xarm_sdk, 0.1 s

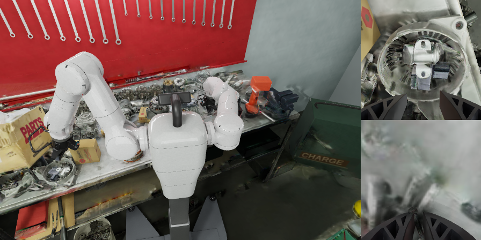R 608 -317 13, 14 -5 -99, 91 40 11, 7. L 146 559 171, 9 36 -93, -99 17 -3, 39. Camera -577 62 958, 76 -10 -65, -13 -99 0
right.set_servo_cartesian([607.8, -317.3, 13.2, 173.5, 5.8, 112.8])
right.set_gripper_position(70)
left.set_servo_cartesian([146.2, 559.3, 171.0, -177.9, 21.8, -98.7])
left.set_gripper_position(417)

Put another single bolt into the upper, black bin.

right.set_servo_cartesian([607.1, -315.6, 22.7, 173.2, 5.0, 111.4])
right.set_gripper_position(0)
left.set_servo_cartesian([146.5, 559.6, 171.1, -177.9, 21.9, -98.7])
left.set_gripper_position(430)
